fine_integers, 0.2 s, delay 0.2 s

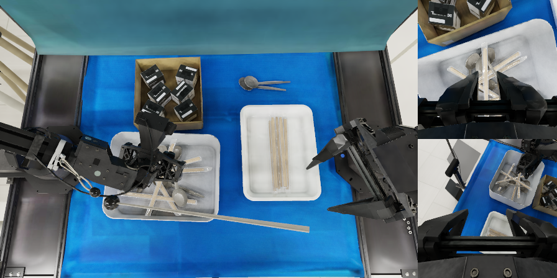R -114 -186 373, -27 68 -69, 93 38 1, 70. L -13 133 135, 38 -16 -91, -34 -94 3, 31. Camera -157 6 832, 26 1 -96, 0 -100 -1
-11421,-18569,37331,-13405,-19956,-5855,6957,-1273,13275,13515,29356,-4998,6278,3116

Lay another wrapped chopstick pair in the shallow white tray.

-11421,-18569,37314,-13411,-19956,-5851,6956,-970,13526,12873,29655,-4883,6536,3168
